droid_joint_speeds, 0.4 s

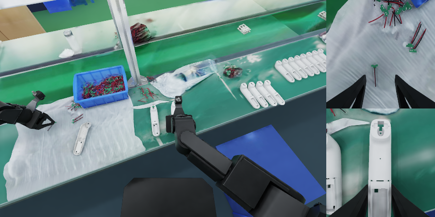R joints -11 6 51 -86 -17 -46 56, 489 -26 37, 49 6 -87, 6 -100 -3, 34. L joints 16 -48 -7 47 33 -49 -48, 488 537 52, 25 -15 -96, -40 -92 4, 46. Torso joints 20. Base. Camera 220 25 626, 50 1 -87, 0 -100 -1

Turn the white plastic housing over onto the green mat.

[0.00, -0.02, 0.02, 0.12, 0.04, -0.01, -0.07, 0.77, 0.16, 0.01, -0.12, -0.19, -0.17, -0.02, 0.13, 0.54, 0.000, 0.000, 0.000, 0.000]
